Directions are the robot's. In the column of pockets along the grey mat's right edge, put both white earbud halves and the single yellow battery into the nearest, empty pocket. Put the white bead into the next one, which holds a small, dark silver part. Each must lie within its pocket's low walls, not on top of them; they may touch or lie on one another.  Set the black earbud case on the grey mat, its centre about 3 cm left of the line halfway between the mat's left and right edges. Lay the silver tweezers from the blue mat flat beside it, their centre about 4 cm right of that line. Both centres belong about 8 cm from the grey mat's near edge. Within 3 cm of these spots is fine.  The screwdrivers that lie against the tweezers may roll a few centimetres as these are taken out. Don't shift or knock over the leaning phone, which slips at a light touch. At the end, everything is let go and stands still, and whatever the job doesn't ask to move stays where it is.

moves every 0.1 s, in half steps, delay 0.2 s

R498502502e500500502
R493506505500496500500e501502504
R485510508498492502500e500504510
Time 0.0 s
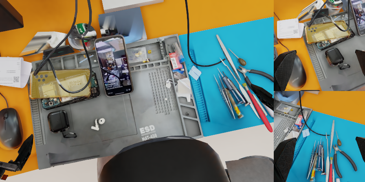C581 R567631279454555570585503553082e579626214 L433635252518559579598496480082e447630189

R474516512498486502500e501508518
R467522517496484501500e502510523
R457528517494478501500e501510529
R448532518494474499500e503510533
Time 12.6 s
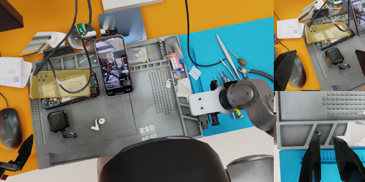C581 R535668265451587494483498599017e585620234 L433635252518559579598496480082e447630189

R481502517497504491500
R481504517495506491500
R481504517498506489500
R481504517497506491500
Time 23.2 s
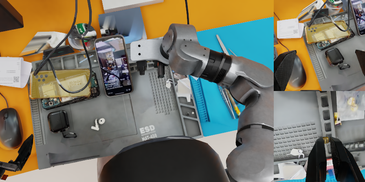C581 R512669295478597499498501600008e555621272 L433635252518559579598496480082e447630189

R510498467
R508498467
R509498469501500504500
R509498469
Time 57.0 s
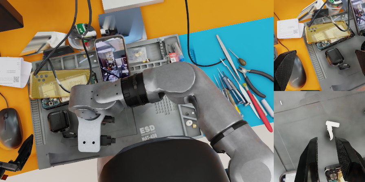C581 R473669256498598481400499502023e517612271 L433635252518559579598496480082e447630189

R487494506504494499500
R491494507
R493494505
R493494503
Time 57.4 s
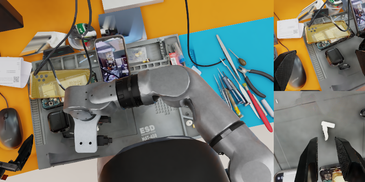C581 R471669256500598482400500499023e515611269 L433635252518559579598496480082e447630189

R493494503
R496496501
R498496502
hold
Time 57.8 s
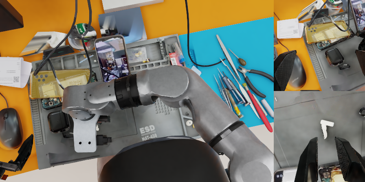C581 R471668257500598483400500498023e515611269 L433635252518559579598496480082e447630189

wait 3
R500504500502498500500
R500508500
R500512500504494501500
R502514500504492501500
R502516500504492501500
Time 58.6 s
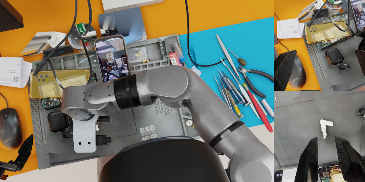C581 R471668257500599483400500498023e514611269 L433635252518559579598496480082e447630189

R502516500504494501500
R502514500504494501500
R502512500
R502512500
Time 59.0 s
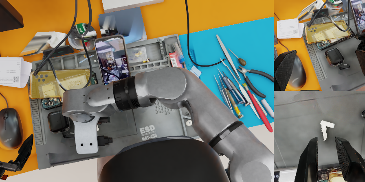C581 R471670257500599486400499494023e514611268 L433635252518559579598496480082e447630189

R502514498
R502516500
R500516500
R500512500
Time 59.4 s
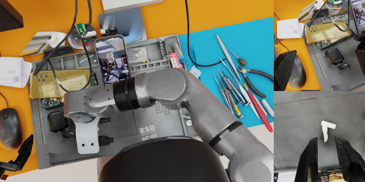C581 R471672257500599486400499493023e514612268 L433635252518559579598496480082e447630189

R502508500
R502506500
R502506500
R502504500
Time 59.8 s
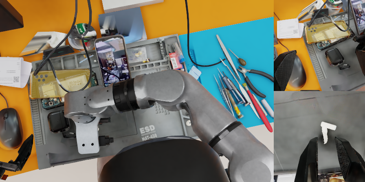C581 R471673257500599486400499493023e514613267 L433635252518559579598496480082e447630189

R502504498
hold
hold
hold
hold
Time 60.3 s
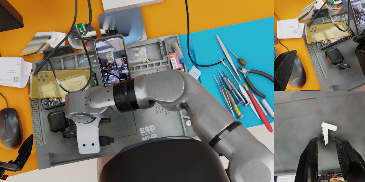C581 R471673257500599486400499492023e514613267 L433635252518559579598496480082e447630189

hold
R500500500500500500477
R500500500500500500477
R500500500500500500490
hold
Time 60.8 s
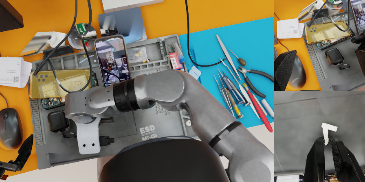C581 R471673257500599486400499492008e514613267 L433635252518559579598496480082e447630189

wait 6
R500488500
R500476502
R498478500
R509480497498504500496
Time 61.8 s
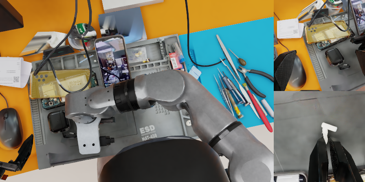C581 R471673257500599487400499492005e514613268 L433635252518559579598496480082e447630189

R519480495496510499496
R519480495496510501496
R520486491496512501496
R524492492496514501496
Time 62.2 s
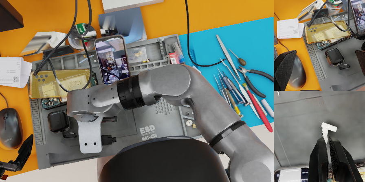C581 R473670257500599487400499495005e516611270 L433635252518559579598496480082e447630189

R530496493495516503496
R530496491495516503496
R528496488495516503496e528494515
R520496491498510502496e517492509
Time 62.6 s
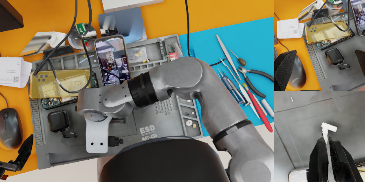C581 R478669257498599485400499504005e521611273 L433635252518559579598496480082e447630189

R522496491498510502496
R525496494498512502496
R531498495496516501496
R530498493496516501496
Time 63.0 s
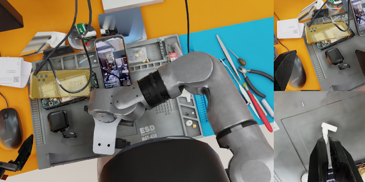C581 R483669256496599484401498511005e526610275 L433635252518559579598496480082e447630189

R530498491495516503496
R519496493498510502496
R521496493498510502496
R523496494498512502496
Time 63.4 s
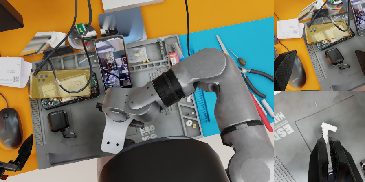C581 R489669256494598483402498521005e532611277 L433635252518559579598496480082e447630189

R530496493497516504496
R530496493497516504496
R530496493497516504496
R519496495497510504496
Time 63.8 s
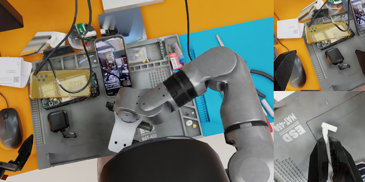C581 R494669255492598483404498529005e537612277 L433635252518559579598496480082e447630189

R519496495497510504496
R521496495497512504496
R528496492496516501496
R529496495498516502496
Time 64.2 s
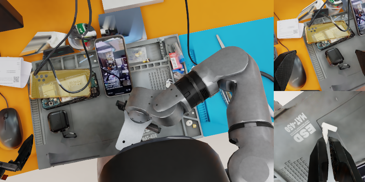C581 R498669255490598482407497537005e542613277 L433635252518559579598496480082e447630189

R531496495497516504496
R521496495497510504496
R519496493497510504496
R523496494498512502496
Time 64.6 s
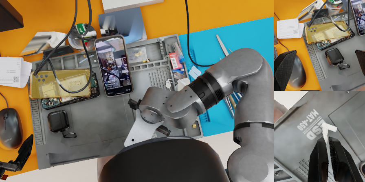C581 R504669254487597482412497546005e548614276 L433635252518559579598496480082e447630189

R532498493498514502496
R530498493497514504496
R532498493497514504496
R519496493498510502496
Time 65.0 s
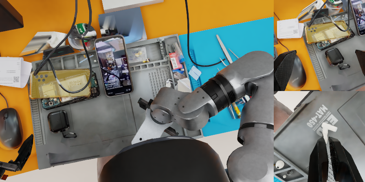C581 R509669254485597482416497554005e554614275 L433635252518559579598496480082e447630189

R519496493498510502496
R523498494496512501496
R532498493495514503496
R530498493495512503496
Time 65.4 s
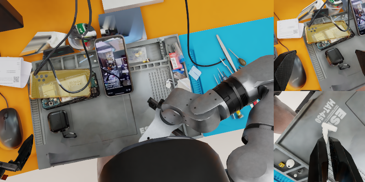C581 R513669253483597482421497561005e560614273 L433635252518559579598496480082e447630189

R528496488495512503496
R518496489497508504497
R520498489497508504496
R524498490495510503497
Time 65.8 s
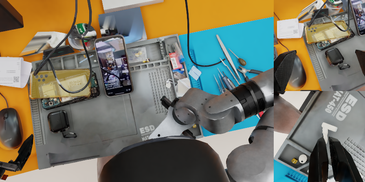C581 R519669253480597483427497568005e568612269 L433635252518559579598496480082e447630189

R530498491495512503496
R527496484495512505497
R528496480493512505497
R520496477493508503497
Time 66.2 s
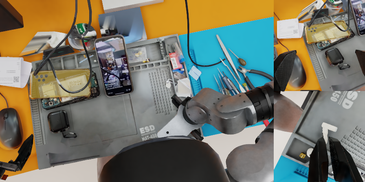C581 R524669254478596485433497575005e574609265 L433635252518559579598496480082e447630189

R518498475491506503497
R523500471491508503497
R529500472490512500496e518468479
R522498475491510503497e516472478
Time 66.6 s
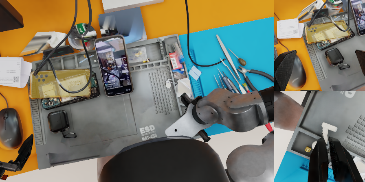C581 R529668254475596486439496579005e577602262 L433635252518559579598496480082e447630189

R520498475489508502497
R520500475491508503497
R517500481493506503497
R514502486496506501497
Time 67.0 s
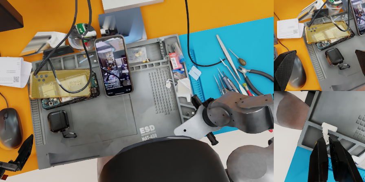C581 R533668253474596486445497583005e580597258 L433635252518559579598496480082e447630189

R510504488494504501497
R512508490494504501497
R512510490496504499497
R512510488496504499497
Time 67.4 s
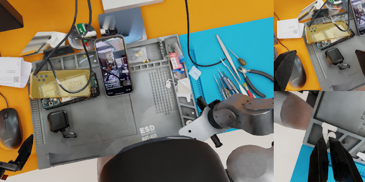C581 R535668252472595486448498585005e582595255 L433635252518559579598496480082e447630189

R512508488496504499497
R512508490496506499497
R512508490496506501497
R510506489496504501497
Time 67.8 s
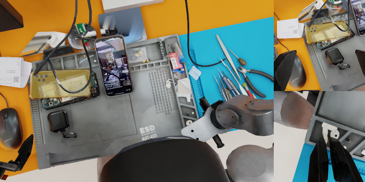C581 R537670252472595486450498587005e582595254 L433635252518559579598496480082e447630189

R506508489
R504510488
R504512488
R504512490
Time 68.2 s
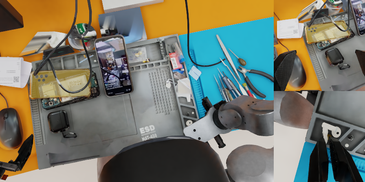C581 R538671252471595487452497587005e583595253 L433635252518559579598496480082e447630189

R502512488
R504512488
R504508488
R504504490
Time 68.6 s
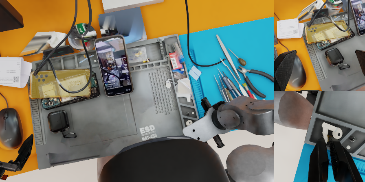C581 R538672252471595487452497587005e583596254 L433635252518559579598496480082e447630189

R502502488
R502502488
R502502488
R502502490
R501500494
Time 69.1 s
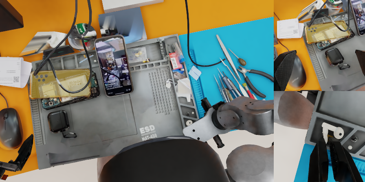C581 R538673252471595486452498588005e582596254 L433635252518559579598496480082e447630189

R501500496
hold
hold
hold
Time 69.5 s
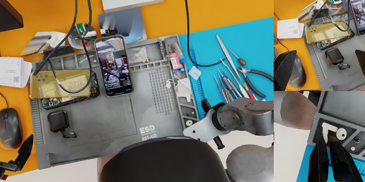C581 R538673251471595485452499588005e582597254 L433635252518559579598496480082e447630189

hold
R500500500500500500514
R500500500500500500510
R500500500500500500506
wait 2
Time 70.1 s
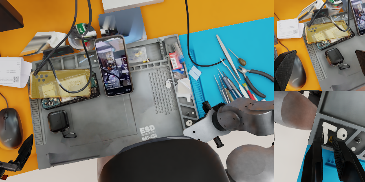C581 R538673251471595485452499588014e583596254 L433635252518559579598496480082e447630189

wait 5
R500488500500500500508
R500476500500500500508
R498474500500500500505
R500480502500510502500
R507486505499522504500
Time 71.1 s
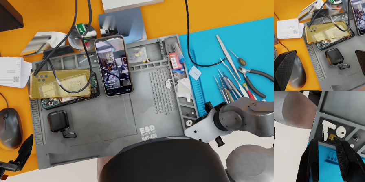C581 R539671251471595486452499588021e583595252 L433635252518559579598496480082e447630189

R512486510501532506500
R509488508503532509500
R512492510503538509500
R515498509502540511500
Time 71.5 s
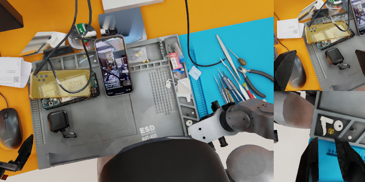C581 R540668252468594490464497593021e584591248 L433635252518559579598496480082e447630189

R516500511502544511500
R516500511502544511500
R518500513502544511500
R520502511503546509500
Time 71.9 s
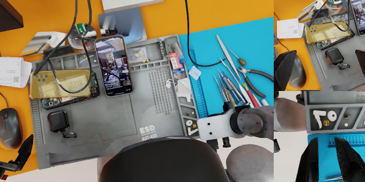C581 R543667253462592501487494599021e585587242 L433635252518559579598496480082e447630189

R520502511503546509500
R520500511503546509500
R522500512503546509500
R522502512503546509500
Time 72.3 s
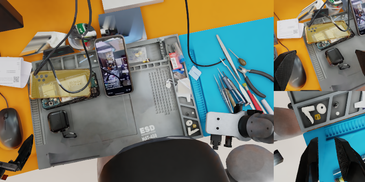C581 R546667255459590514514491599021e585585239 L433635252518559579598496480082e447630189

R524502512503546509500
R526502512503546509500
R527502511503546509500
R527502511503548509500
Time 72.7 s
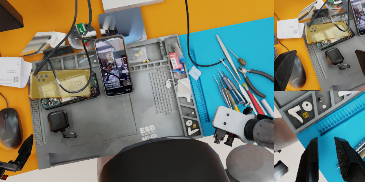C581 R549667257459587526539491592021e585584237 L433635252518559579598496480082e447630189

R527502511501546508500
R525502510501544508500
R521502506501532504500
R520504503501528504500
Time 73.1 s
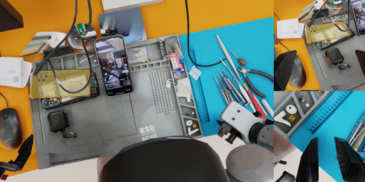C581 R553667259462584539562492578021e585585237 L433635252518559579598496480082e447630189

R520504503500530502500
R520504503499530504500
R520502503499530504500
R518502501499526504500
